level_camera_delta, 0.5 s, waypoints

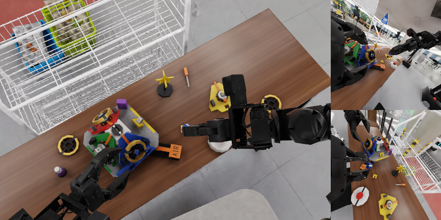R 66 915 290, -58 78 23, 81 51 29, 25. L -107 917 207, 62 36 70, 20 79 -58, 78. Camera 1089, 0 93 36, 100 0 0

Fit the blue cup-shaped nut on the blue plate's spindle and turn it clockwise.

R412488434485499503484 L501500500500500500499
